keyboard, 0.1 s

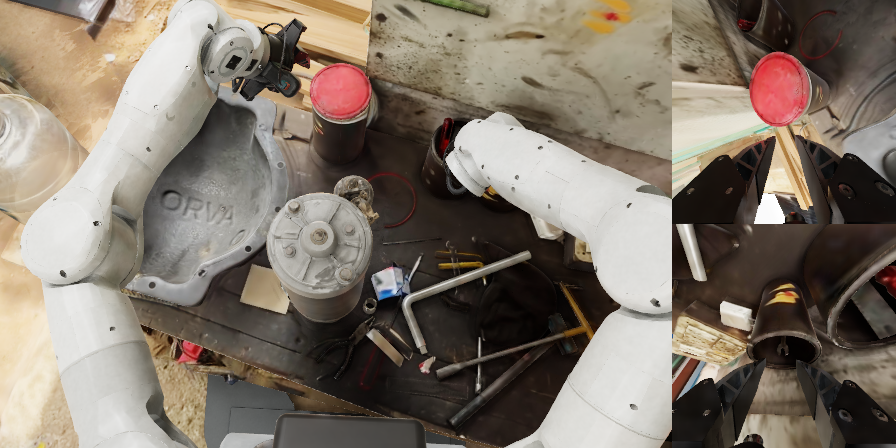R 334 897 426, 48 81 34, -58 0 82, 39. L -65 825 557, 41 85 34, -64 53 -55, 25. Camera 1060, 0 95 32, 100 0 0

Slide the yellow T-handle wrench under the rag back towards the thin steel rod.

R> a2 r4 s2
